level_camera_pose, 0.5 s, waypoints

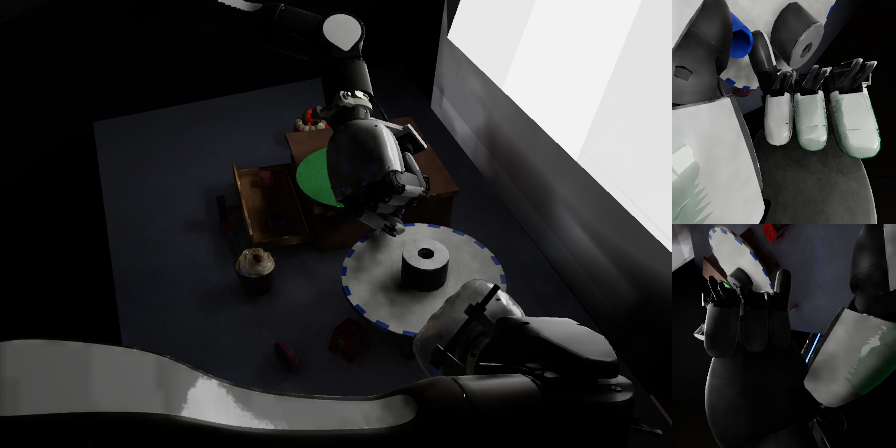R 152 525 363, 9 100 -3, 28 -5 -96, 70, tips 27 121 71, 30 27 78, 19 75 5, 35 73 -7, 50 72 -24. L 78 559 688, 1 100 -1, 8 -1 -100, 19, tips 39 -99 65, 38 -54 68, 19 -76 8, 34 -74 -5, 46 -74 -24. Camera 667, 0 64 77, 100 0 0
R538631341509600497528495404070t500500500i500500500m500500500r500500500l500500500 L519640422501600499508499400019t500500500i500500500m500500500r500500500l500500500

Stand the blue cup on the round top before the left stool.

R538631341509600497528495404076t500499500 L520642422500600500508500400031
